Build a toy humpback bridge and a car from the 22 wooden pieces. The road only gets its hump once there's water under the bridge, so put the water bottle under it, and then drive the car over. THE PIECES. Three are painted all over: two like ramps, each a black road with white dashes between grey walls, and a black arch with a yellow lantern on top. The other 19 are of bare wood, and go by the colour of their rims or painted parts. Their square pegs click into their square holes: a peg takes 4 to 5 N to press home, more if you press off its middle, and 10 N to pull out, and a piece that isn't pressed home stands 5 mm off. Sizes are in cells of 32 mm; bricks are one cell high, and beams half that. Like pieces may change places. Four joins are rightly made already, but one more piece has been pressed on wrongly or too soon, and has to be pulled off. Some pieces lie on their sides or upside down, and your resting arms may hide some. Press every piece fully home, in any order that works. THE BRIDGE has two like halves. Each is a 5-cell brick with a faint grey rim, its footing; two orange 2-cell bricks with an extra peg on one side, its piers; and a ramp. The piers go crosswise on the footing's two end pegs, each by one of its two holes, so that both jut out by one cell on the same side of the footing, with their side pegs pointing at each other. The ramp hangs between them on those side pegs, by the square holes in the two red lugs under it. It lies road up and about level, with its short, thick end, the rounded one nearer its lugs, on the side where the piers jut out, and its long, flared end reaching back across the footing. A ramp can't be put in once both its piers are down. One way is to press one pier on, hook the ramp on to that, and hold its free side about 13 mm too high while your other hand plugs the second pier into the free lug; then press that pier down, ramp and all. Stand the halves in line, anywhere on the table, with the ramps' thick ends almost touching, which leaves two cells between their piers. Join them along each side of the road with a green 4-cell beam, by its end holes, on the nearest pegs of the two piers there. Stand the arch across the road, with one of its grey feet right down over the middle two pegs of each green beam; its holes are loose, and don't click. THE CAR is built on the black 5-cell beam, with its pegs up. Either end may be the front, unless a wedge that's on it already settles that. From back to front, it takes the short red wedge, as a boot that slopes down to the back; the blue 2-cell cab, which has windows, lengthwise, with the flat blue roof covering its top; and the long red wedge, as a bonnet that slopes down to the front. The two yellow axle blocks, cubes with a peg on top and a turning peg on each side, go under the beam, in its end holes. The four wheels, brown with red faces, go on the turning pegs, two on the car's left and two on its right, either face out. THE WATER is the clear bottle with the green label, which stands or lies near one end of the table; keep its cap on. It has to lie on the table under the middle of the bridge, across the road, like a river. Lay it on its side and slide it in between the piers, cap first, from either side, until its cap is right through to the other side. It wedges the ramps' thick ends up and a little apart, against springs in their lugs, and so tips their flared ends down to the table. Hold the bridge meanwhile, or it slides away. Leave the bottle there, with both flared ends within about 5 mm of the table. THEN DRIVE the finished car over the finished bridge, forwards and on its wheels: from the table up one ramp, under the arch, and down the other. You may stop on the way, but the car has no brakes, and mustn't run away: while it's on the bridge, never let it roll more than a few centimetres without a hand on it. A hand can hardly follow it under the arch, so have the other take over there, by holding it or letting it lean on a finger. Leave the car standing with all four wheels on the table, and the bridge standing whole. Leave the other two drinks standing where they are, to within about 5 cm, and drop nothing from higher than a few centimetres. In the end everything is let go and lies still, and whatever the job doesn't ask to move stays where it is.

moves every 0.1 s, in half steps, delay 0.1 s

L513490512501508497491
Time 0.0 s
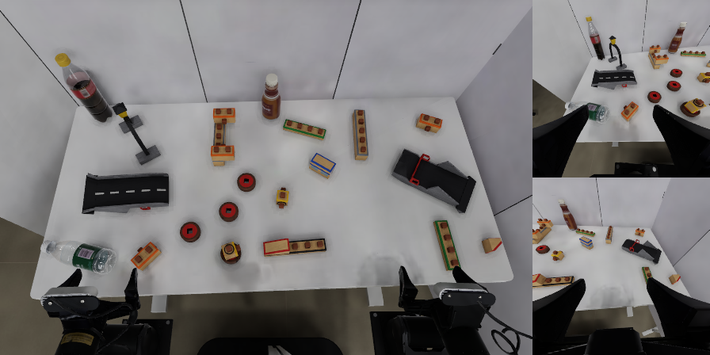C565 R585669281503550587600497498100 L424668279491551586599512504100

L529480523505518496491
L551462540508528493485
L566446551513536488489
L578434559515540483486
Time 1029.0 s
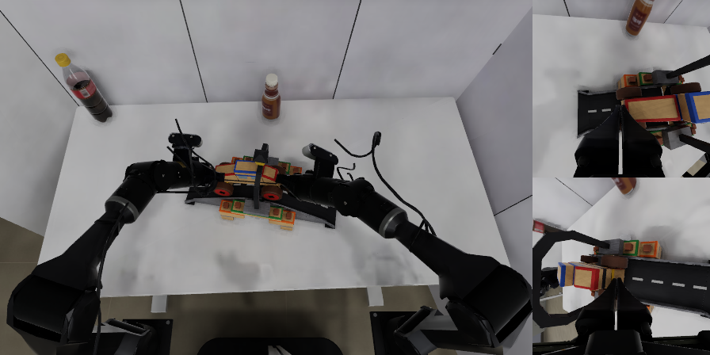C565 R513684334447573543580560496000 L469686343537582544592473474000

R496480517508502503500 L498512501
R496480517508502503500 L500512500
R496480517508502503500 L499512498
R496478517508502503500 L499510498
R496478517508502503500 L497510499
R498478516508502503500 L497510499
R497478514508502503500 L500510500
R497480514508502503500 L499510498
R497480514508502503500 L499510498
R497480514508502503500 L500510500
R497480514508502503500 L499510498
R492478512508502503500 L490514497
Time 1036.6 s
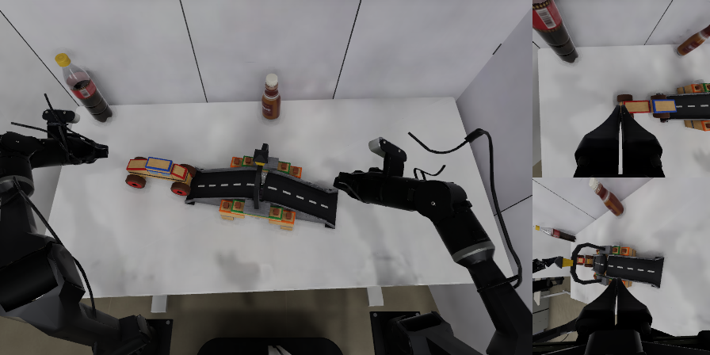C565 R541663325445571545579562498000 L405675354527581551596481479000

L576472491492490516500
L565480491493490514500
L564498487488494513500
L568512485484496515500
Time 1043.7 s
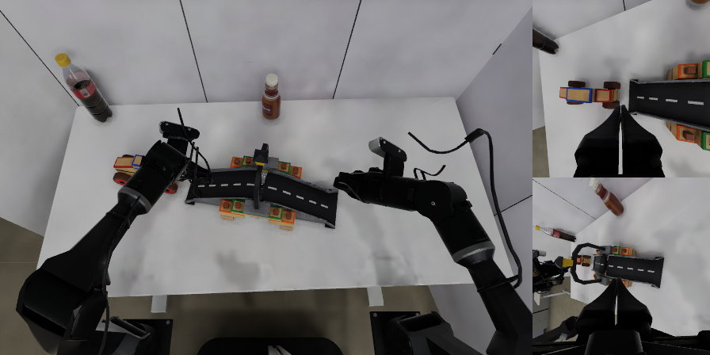C565 R541663325445571545579562498000 L449680343483590540596524486000

L503492497
L503492497
L505492496
L503492497
L503492497
L503492497
L503492497
L503492497
L504494498
L504496498
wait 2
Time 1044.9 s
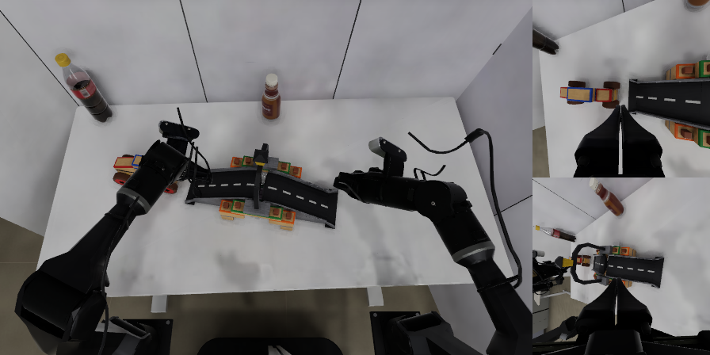C565 R541663325445571545579562498000 L450679342484590540596523486000

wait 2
R512496493502500499514 L498488490502502499514
R523494486502500499514 L496478480504502498514
R538490478500500500531 L493464466507504497531
R543492474497500499522 L492462458507504495522
R531500476497498499511 L493478466504502498511
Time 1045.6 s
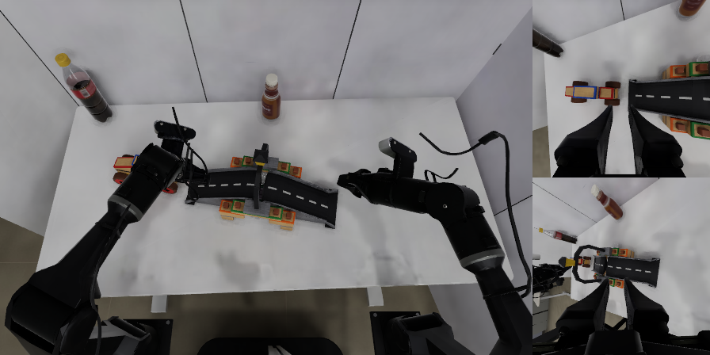C565 R545660324446570547579562499028 L449673340486589544597522486029

R526502479497498499523 L494482470502502499522
R524502479497498499522 L494486474502502499522
R524504479496500500511 L492486475502502499511
R520504481 L493488477502502499500
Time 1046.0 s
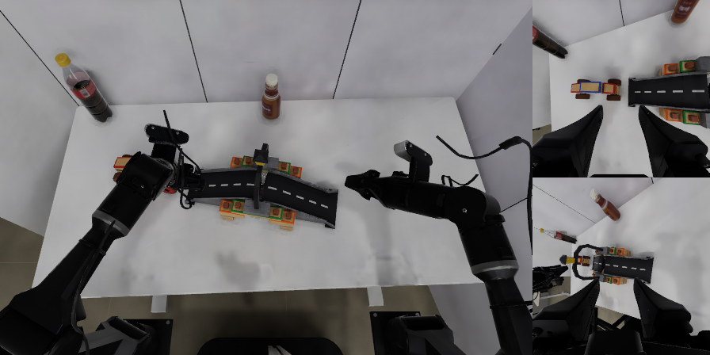C565 R550658321446570548579561499055 L449668335489587548597520486055

R512506487 L495498483
R510506487496498502515 L497500486500502500514
R511506489498498501515 L497500486500502500514
R511504489498498501507 L498498486500502500507
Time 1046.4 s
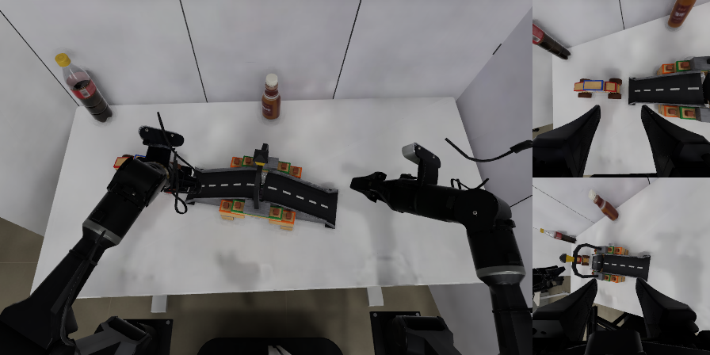C565 R553657320446570547579562499066 L448665333490586550597520485065

R510506487 L498498486
R510506487 L496498484500502500500
R506506489 L497502488
R503508492 L497506493
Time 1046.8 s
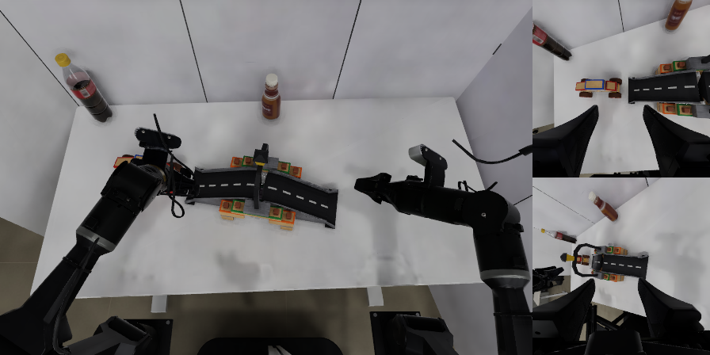C565 R555656319446570548579562499069 L448663331491585551597519485069

R500508494 L498510494
R498508496 L498510496
R498508496 L498510496
R498508496 L498510496
R498508496 L498510496
R498508496 L498510496
R498508496 L498510496
R498508496 L498510496
R498506496 L499508498
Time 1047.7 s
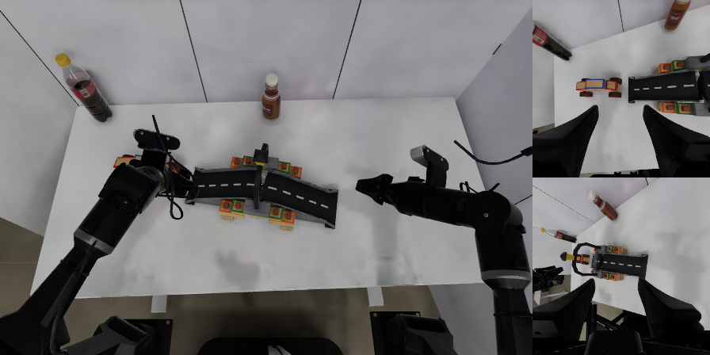C565 R556657318446570547579562499069 L448663330491586551597519484069

R499504498 L500506500
hold
hold
hold
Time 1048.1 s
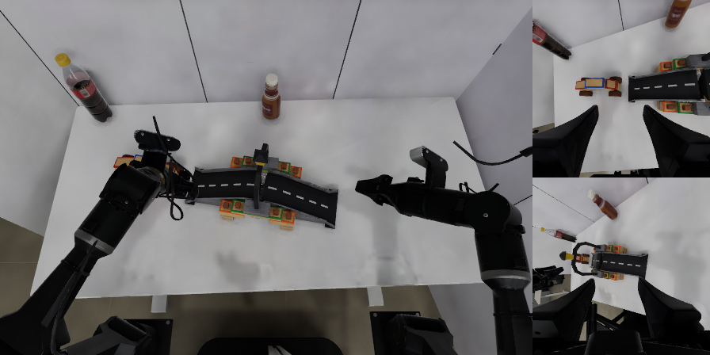C565 R556657318446570547579562499069 L448663330491586551597519484069

hold
hold
hold
hold
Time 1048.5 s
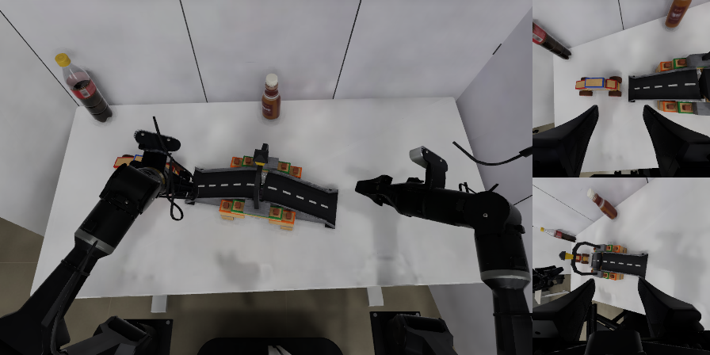C565 R556657318446570546579562499069 L448664330491586550597519484069

hold
hold
hold
hold
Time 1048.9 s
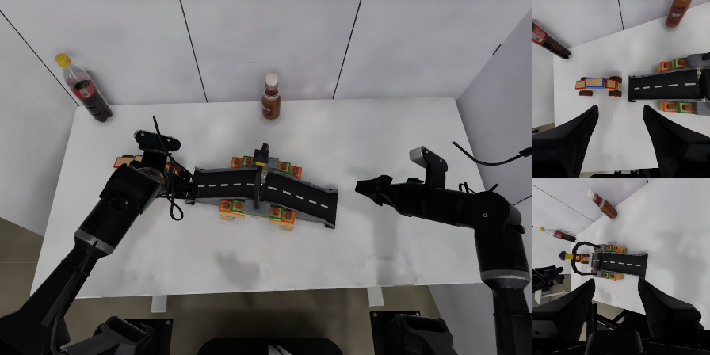C565 R556657318446570546579562499069 L448664330491586550597519484069

hold
hold
hold
hold
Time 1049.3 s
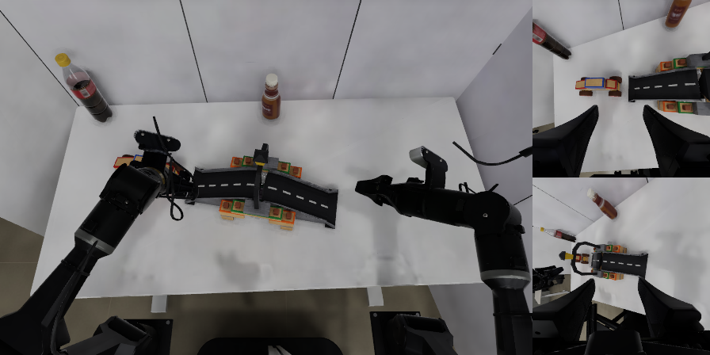C565 R556657318446570546579562499069 L448664330491586550597519484069

done
